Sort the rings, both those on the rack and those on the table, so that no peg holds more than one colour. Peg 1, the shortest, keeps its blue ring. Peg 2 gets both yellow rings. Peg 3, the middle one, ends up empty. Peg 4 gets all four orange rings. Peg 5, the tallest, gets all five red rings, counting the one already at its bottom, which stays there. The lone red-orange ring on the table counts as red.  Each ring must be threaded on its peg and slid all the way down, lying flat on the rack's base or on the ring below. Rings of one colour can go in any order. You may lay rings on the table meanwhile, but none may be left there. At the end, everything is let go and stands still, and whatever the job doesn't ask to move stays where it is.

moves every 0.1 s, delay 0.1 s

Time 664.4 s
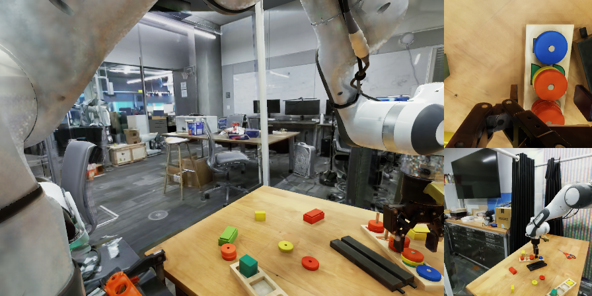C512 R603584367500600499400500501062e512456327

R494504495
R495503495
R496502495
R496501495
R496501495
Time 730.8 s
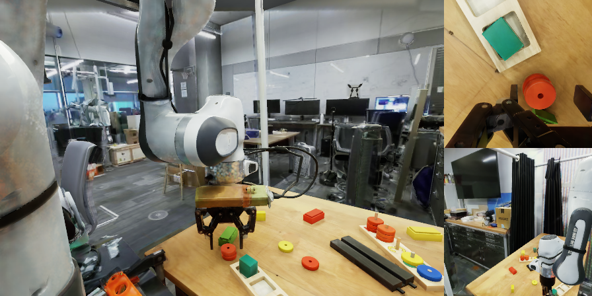C512 R500586373500600499400500497062e471424328

R504508507
R503508505
R503506503
R501504502
hold
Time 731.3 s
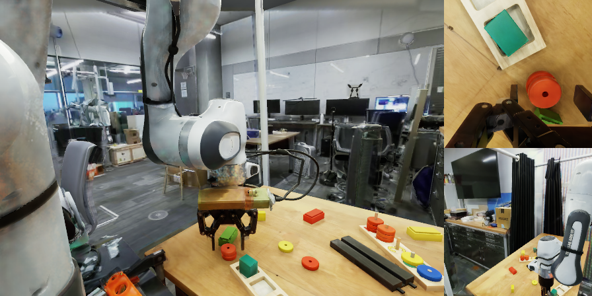C512 R501588375500600500400500497062e473425329

hold
R500498499
R500497499
R500498499
R500498499
R500498499
R500498499
R500498499
R500498499
R500498499
R500498499
R499498499
R499499498
R498499498
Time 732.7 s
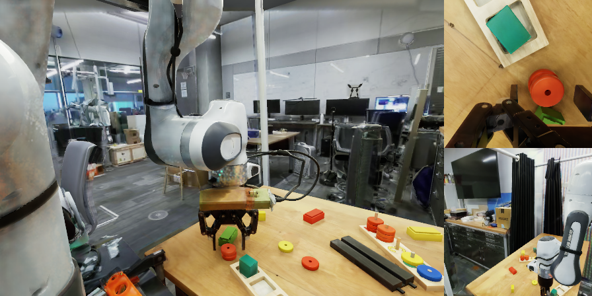C512 R502588376500600500400500497062e473426330

R498500498
R498500498
hold
R499500499500500500460
R499499499500500500460
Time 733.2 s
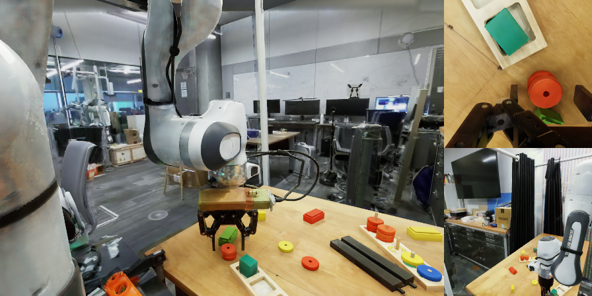C512 R501588375500600500400500497059e473425330

R500499499500500500460
R500500500500500500460
R500500500500500500460
R500500500500500500465
R500501500500500500465
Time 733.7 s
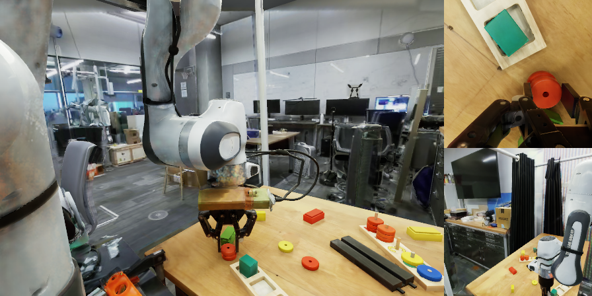C512 R501588375500600500400500497035e472425328

R500500500500500500465
R499490499
R498479497
R500464497
R504453496
R515451497
R523453498
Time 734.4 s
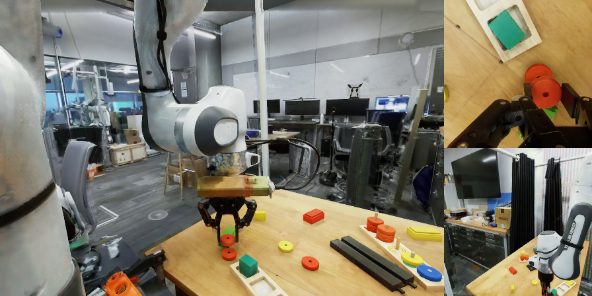C512 R502578375500600500400500498035e465421323

R533465500
R540476503
R537487506
R541495507501499503490
R544501509500498503490
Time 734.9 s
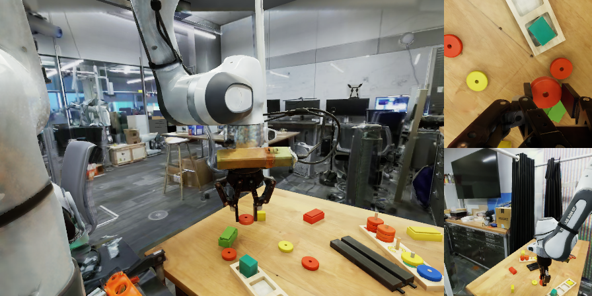C512 R515567375503600500400503499035e459418317

R548505510500498503490
R552508510500498504490
R554510510500498504490
R554511510500497504490
R555511510500497503490
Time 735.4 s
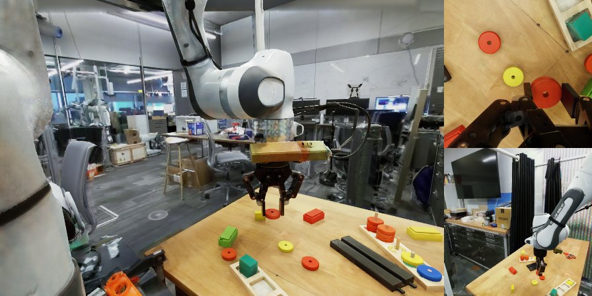C512 R532565377503600500400503500035e467421319

R554511510500497503490
R553511510499497503490
R554511510499497503490
R554511510500497503490
R554511510500497503490
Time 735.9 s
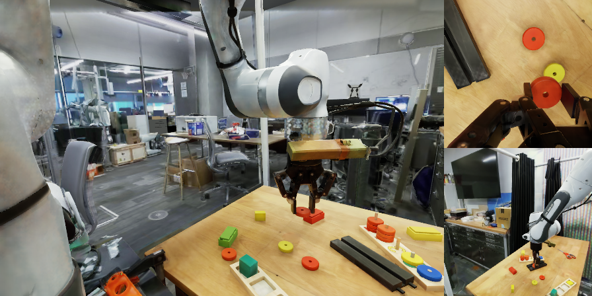C512 R550565379503600500400503499035e478425322

R554512509500497503490
R555512509500497503490
R554513510500497503490
R554513510500497503490
R554514510500497503490
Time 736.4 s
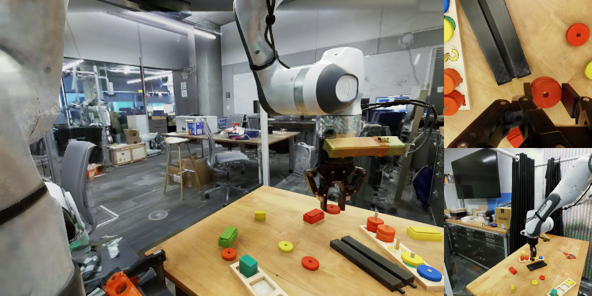C512 R568565380503600500400503500035e488431325

R554514510500497503490
R554515510500497503490
R555515510500497503490
R554516510500497503490
R551518510500497503490
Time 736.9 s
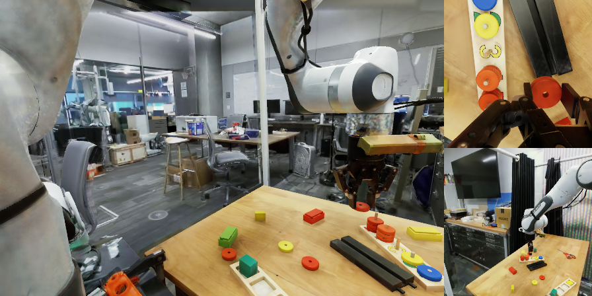C512 R586564382503600499400503500035e497439328

R545520510501497503490
R539521510501497503490
R530520509501497503490
R523522508501497503490
R517524507501497503490
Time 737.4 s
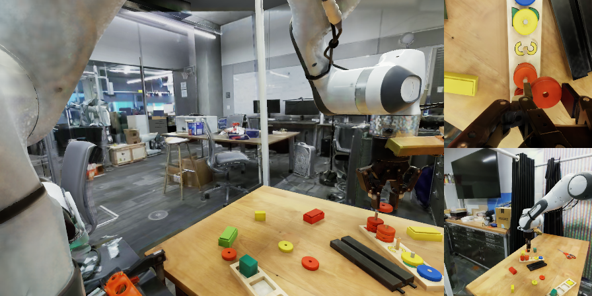C512 R598566384502600499400502500035e505448330

R514524506501497503490
R510522505500497503490
R507522505500496503490
R504522504500496502490
R503522504501497502490
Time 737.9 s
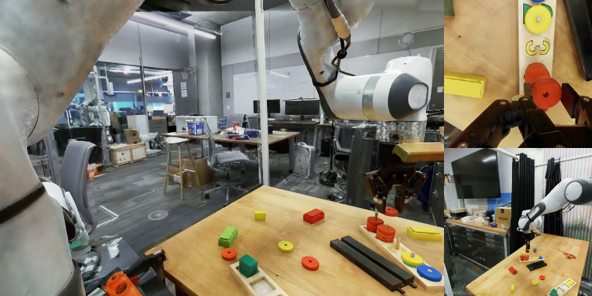C512 R602570385502600499400502500035e508452331

R502522504501497502490
R502521505501497502490
R503519505501497502490
R503517505501497501490
R503516505501497501490
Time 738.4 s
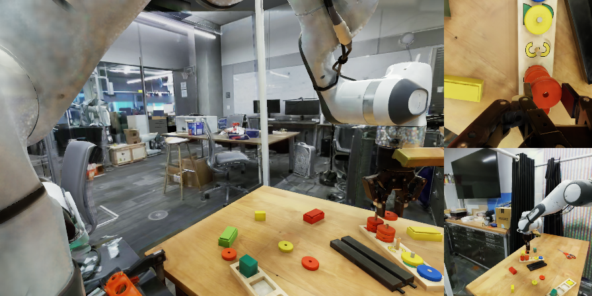C512 R601572384501600499400501500035e509454331

R503515505501497501490
R503514505501497501490
R503514505501497501490
R503513505501497501490
R502510504
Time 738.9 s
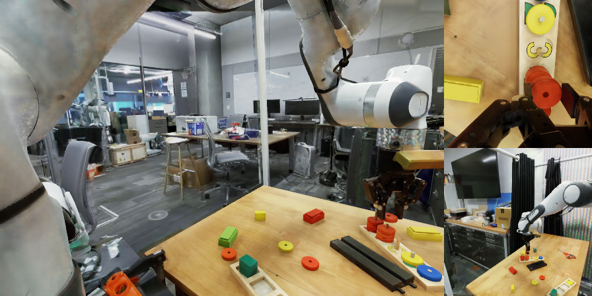C512 R602575385500600499400500498035e509455332

R501505504
R500501504
R499498503
R499497502
R498497501
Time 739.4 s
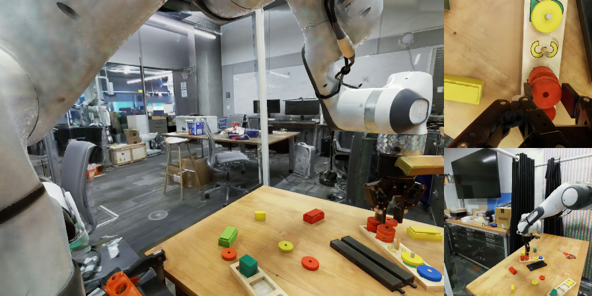C512 R603576386500600499400500496035e510457332

R498498500
R497499500
R497499500
R497499500
R498499499
R498499499
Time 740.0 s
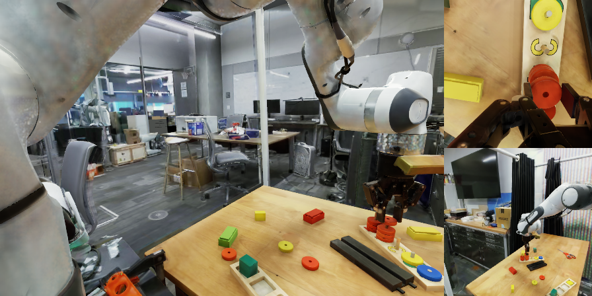C512 R602576386500600499400500497035e510457332

R498499499
R498499499
R498499498
R498499498
R498499498
R498499498
R498500498
R499502498
R500503498
R501502498
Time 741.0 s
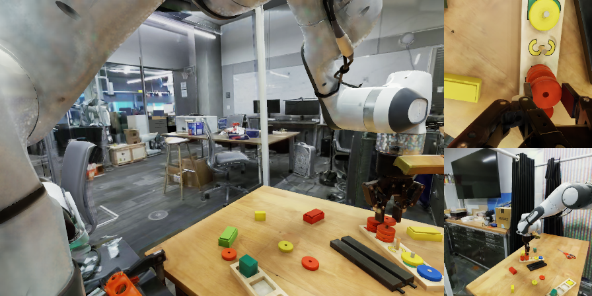C512 R602576386500600499400500496035e510457332

R501502499
R502501499
R502501499
R502501499
R502501499
hold
R501501500
R500501500
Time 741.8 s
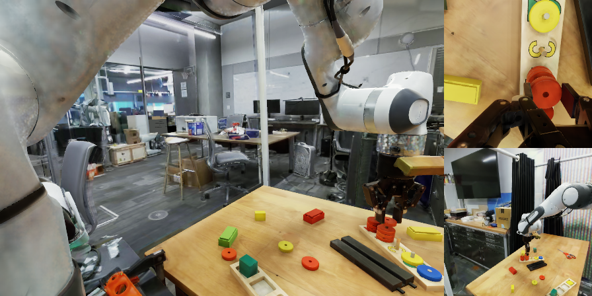C512 R602577385500600500400500496035e510457332

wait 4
R500503500
R501505500
R501505500
R501504500
R502503500
R502503500
R502503500
R502503500
R502503500
R502503500
R502503500
R502503500
R502503500
R502503500
R503503501
R504503502
R504503502
R504503502
R502502501
R500498501
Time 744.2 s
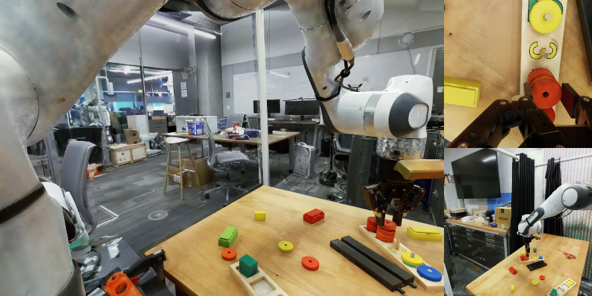C512 R602579385500600500400500497035e511458332

R500494501
R500493501
R500493501
R500493501
R500493501
R500493501
R499494500
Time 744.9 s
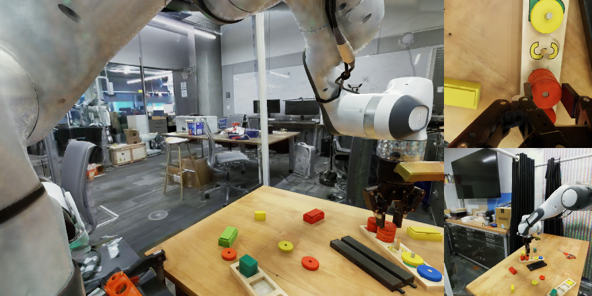C512 R602579385500600500400500497035e511458332

R498495500
R497496500
R497498499
R496499499
R496500499
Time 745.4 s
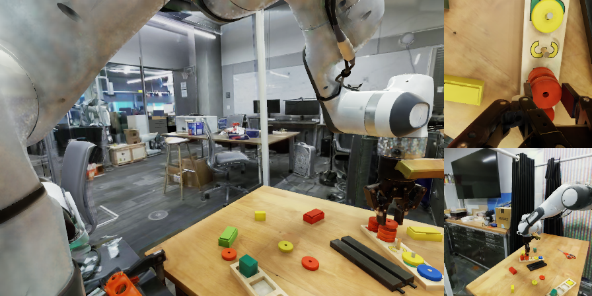C512 R603578385501600500400501497035e511458332

R496500499
R497500499
R498501499
R498501499
hold
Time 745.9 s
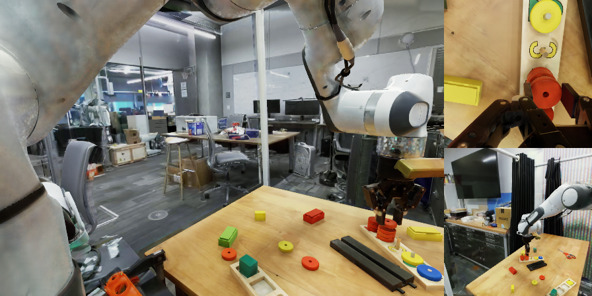C512 R602578385500600499400500496035e511458332

hold
R501503501
R502505502501501499490
R504507503
R504509503
R505509504
R503507503501501499527
R502505503500501500527
R502504503500501499527
R503504503501501499520
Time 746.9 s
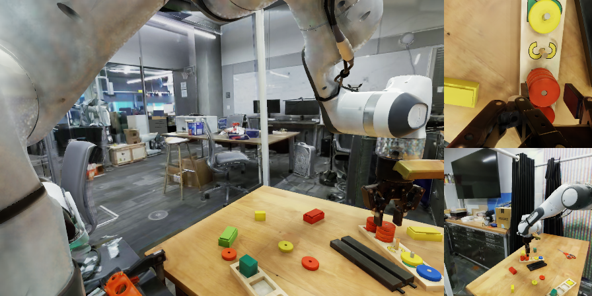C512 R601579385499600499400499496050e511458332

R503504502501501499512
R504504502
R504503502
R504503502
R504503502
R504503502
R504503501
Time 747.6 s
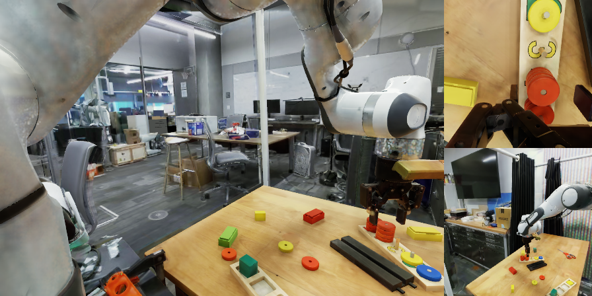C512 R601579386500600500400500496062e511458332

R503503501
R502503500
R502502500
hold
hold
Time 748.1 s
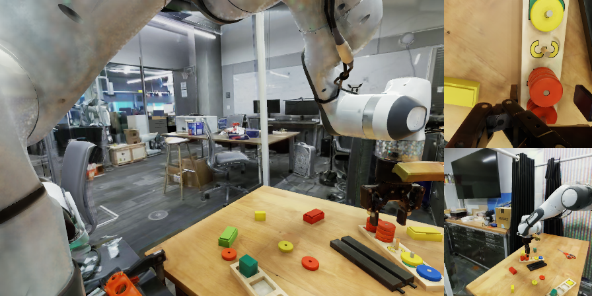C512 R602580386500600500400500497062e511458332

hold
hold
R501499501
R501499502
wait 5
R497491499499500501500
R495481498
R489475497
R482471496
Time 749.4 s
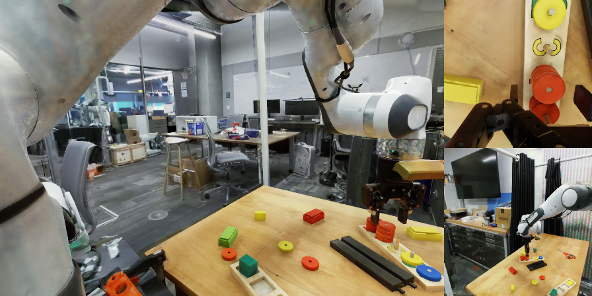C512 R603578387501600501400501497062e510457332

R467473494
R452477492
R452483490
R448487489
R445491488
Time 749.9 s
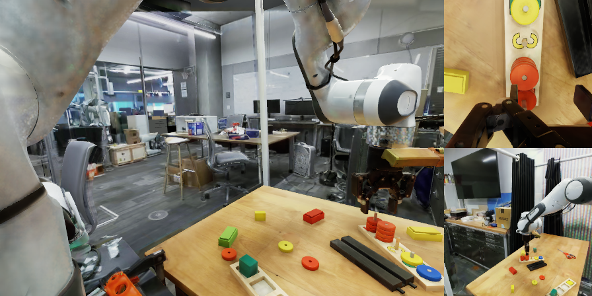C512 R593572387499600500400499497062e505450331

R444493487
R441493487
R440492487
R441491487
R440490486
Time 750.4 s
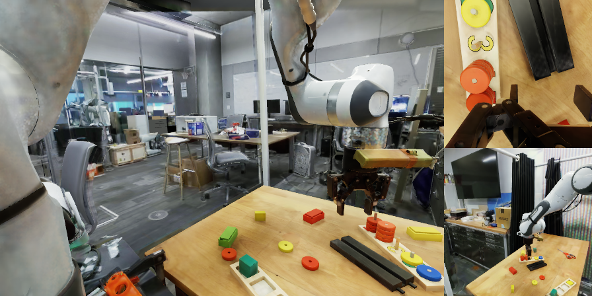C512 R577572385499600500400499497062e498441329

R440490486
R443490486
R442491486
R442491486
R444491487
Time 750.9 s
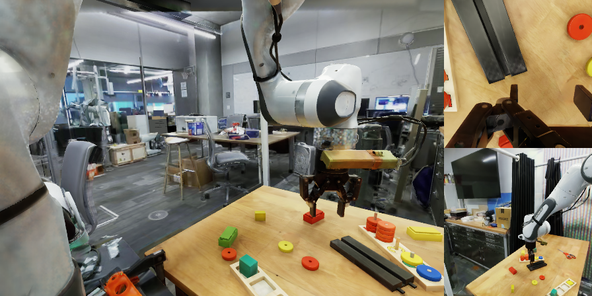C512 R559572383498600499400498497062e489433327

R443491487
R443491487
R445491487
R445490487
R444490487
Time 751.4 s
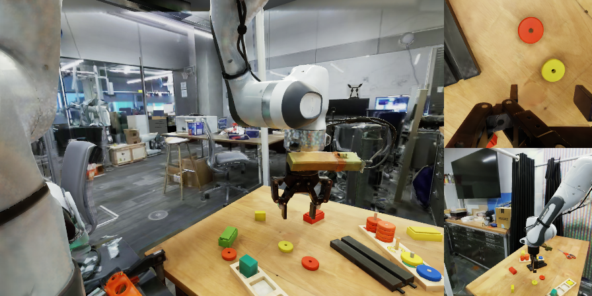C512 R541572382498600499400498497062e480427325

R447490487
R446491487
R446491486
R448491486
R448493487
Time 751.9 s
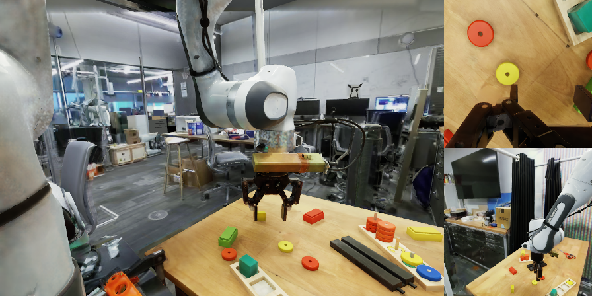C512 R523572380497600499400497497062e471422322

R448495487501500497500
R452497487501500497500
R458501487
R466504488
R472506489
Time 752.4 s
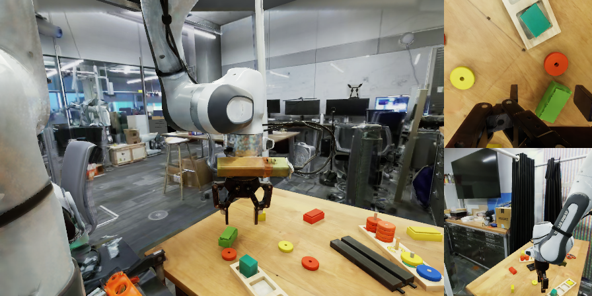C512 R507574378498600499400498497062e463420321

R480504491
R486505492
R491506494
R493507494
R494509495
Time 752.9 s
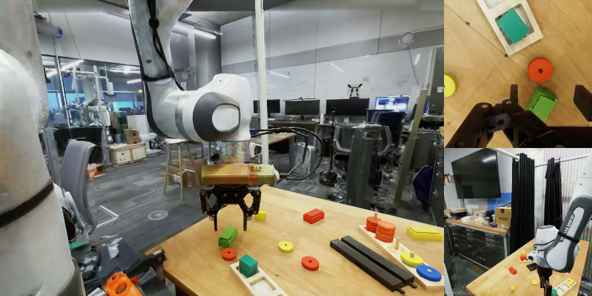C512 R503576376499600500400499498062e463420321

R495508495
R496509496
R497509495
R498509495
R499507495
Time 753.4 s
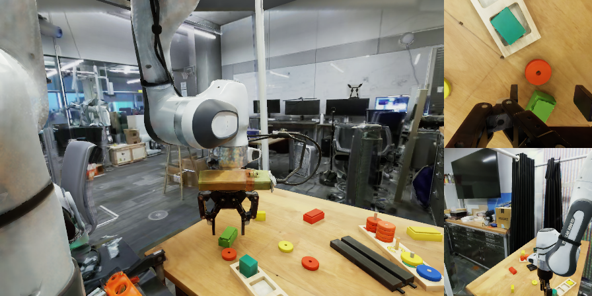C512 R501579376499600500400499498062e465421323

R499504495
R499502496
R499500496
R499500496
R500500496
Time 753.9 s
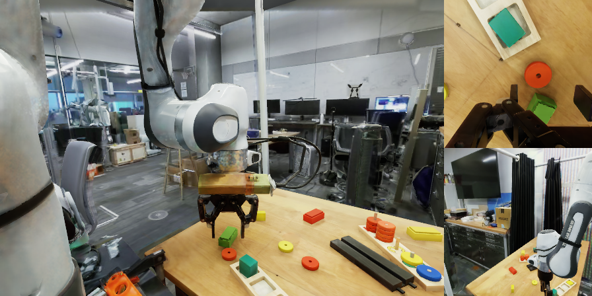C512 R501580376499600500400499498062e467421324

R499500496
R499500496
R499499497
R499499498
hold
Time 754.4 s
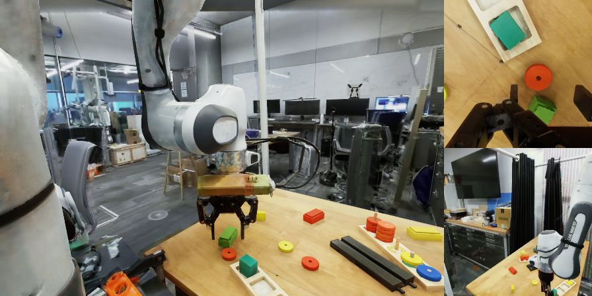C512 R501581375500600500400500497062e466421324

R500498500
R501498500
R501498500
R501498500
R501498500
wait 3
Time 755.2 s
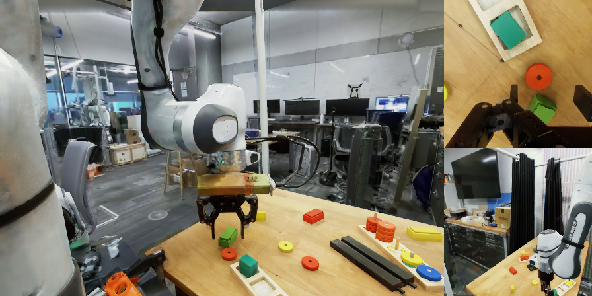C512 R501580375500600500400500497062e466421324

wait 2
R500509498
R500515498
R500517499
R499521501
R500522503
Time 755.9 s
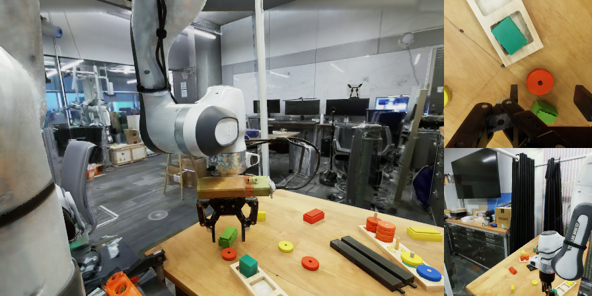C512 R502582374501600499400501497062e468422324

R500521504
R501519505
R502518506
R503517506
R504515506
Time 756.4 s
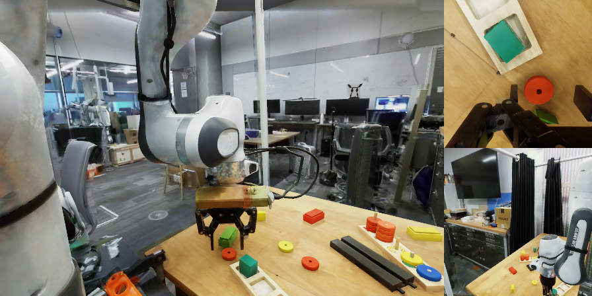C512 R501587373501600499400501497062e471424327

R504515506
R504515506
R504513507
R504511507
R504510507
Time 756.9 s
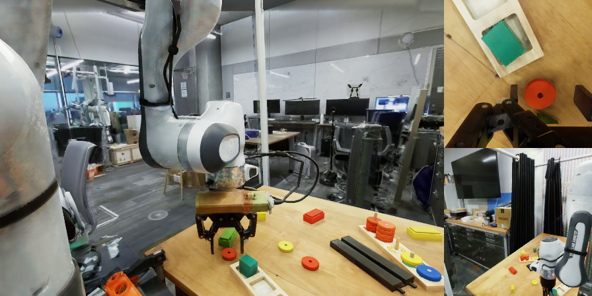C512 R501589373501600499400501497062e473425329

R504509506
R504508506
R504508505
R504508505
R502506503
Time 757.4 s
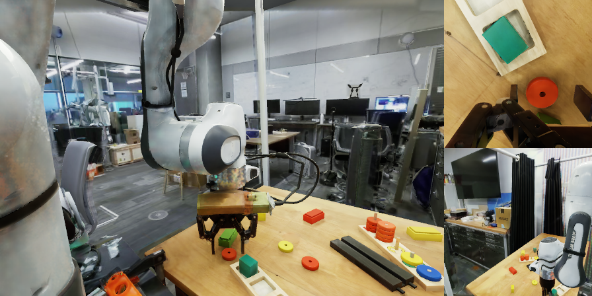C512 R501590374500600500400500497062e474426331

R501504502
hold
hold
R500498499
R500497499
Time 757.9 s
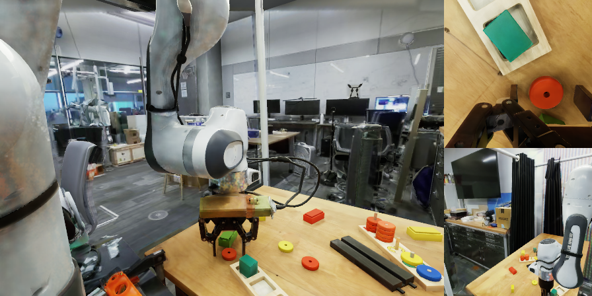C512 R502591375500600500400500497062e476428332

R500497499
R500497499
R500497499
R500497499
R500497499
R500498499
R499498499
R499499498
R498499498
R498500498
R498500498
R499500498
hold
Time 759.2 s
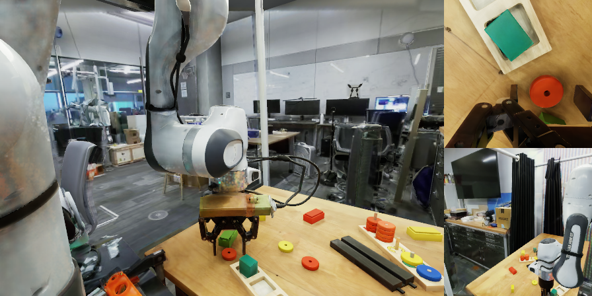C512 R502591375500600500400500497062e476427332

R499499499500500500460
R499499499500500500460
R500499499500500500460
R500500500500500500460
R500500500500500500460
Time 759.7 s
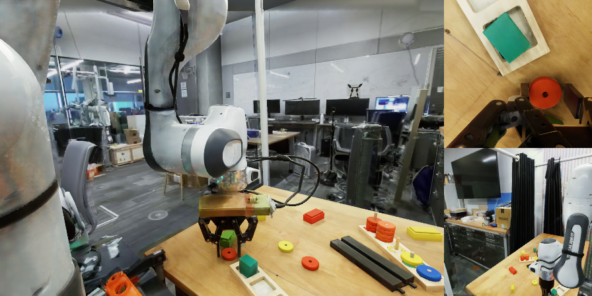C512 R502591374500600500400500497035e475427331

R500501500500500500465
R500501500500500500465
R500501500500500500465
R499490499
R498479497499500501490
R499463497
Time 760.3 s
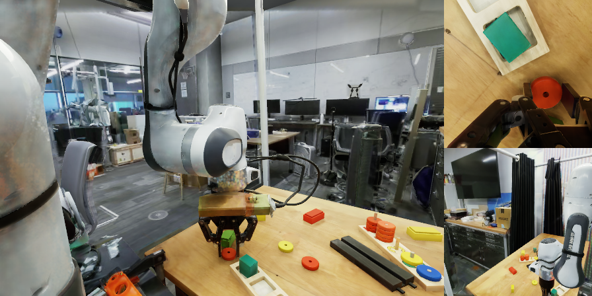C512 R501590374500600500400500497035e473426329

R502450497
R511446498
R518447499
R528458501
R536469505
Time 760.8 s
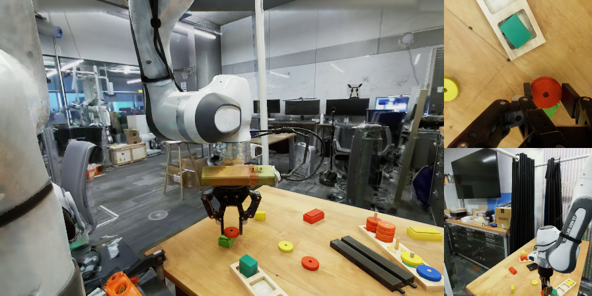C512 R505573374501600499400501498035e462420320

R531481508
R536492511
R540498512501499502490
R545502514
R550506515501498503490
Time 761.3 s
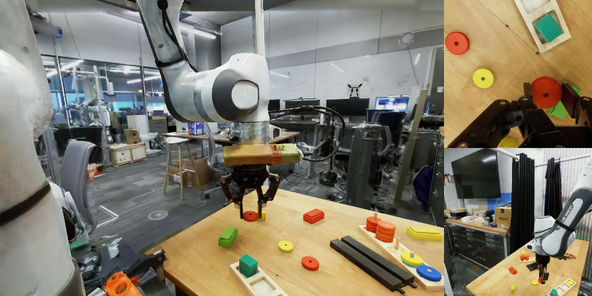C512 R518566376503600499400503498035e461419318

R553508515501498503490
R554510515500498503490
R554511515500498503490
R554511516500498503490
R553511516500498503490
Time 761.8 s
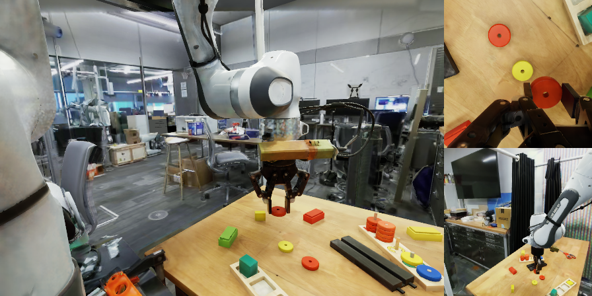C512 R535566380502600500400502498035e471422321

R554510516500498503490
R554511516500498503490
R554511516500498503490
R554512516500498503490
R555512515500498503490
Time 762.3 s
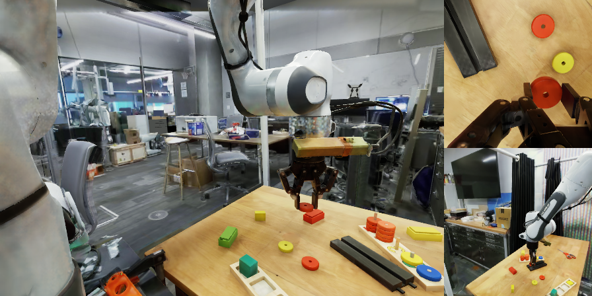C512 R553565384502600500400502498035e481427324

R554513515500498502490
R555513515500498502490
R555513515500498502490
R554513516500498503490
R554514516500498503490
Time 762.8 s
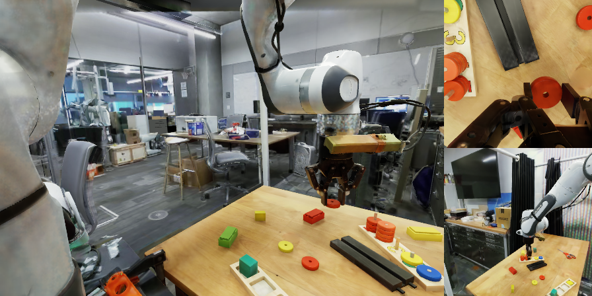C512 R571565388502600499400502499035e491435327

R555515516500497503490
R554515515501497503490
R552517515501498502490
R548518514501498502490
R542519513500498502490
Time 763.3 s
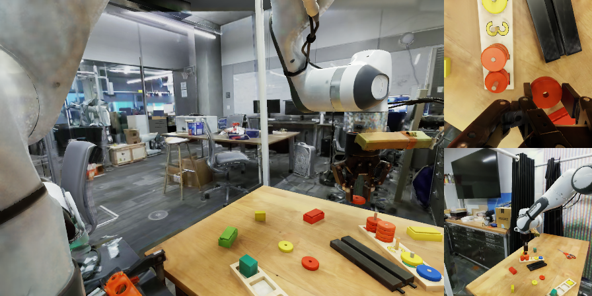C512 R588565392502600500400502498035e500444330

R532518511500498503490
R526519510501498503490
R522519509501498502490
R520519508501498502490
R517519506501498502490
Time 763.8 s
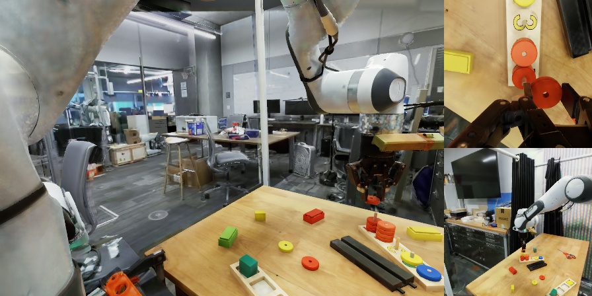C512 R597566394502600500400502498035e506451333

R514520506500498502490
R511521505500498502490
R509521505500498502490
R507521504500498502490
R505521504500498502490
